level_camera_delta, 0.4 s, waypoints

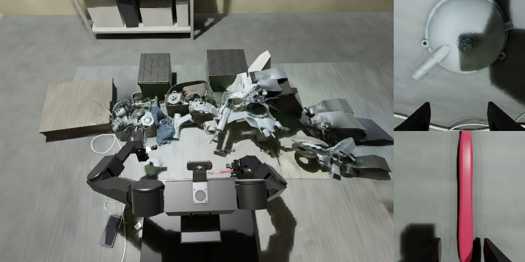R 275 1489 471, -41 91 -3, -8 0 100, 35. L -336 1351 519, 0 100 0, 37 0 -93, 48. Camera 1514, 1 88 47, 100 -1 0

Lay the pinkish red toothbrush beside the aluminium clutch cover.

R493506500500500500501 L500500500500500500502
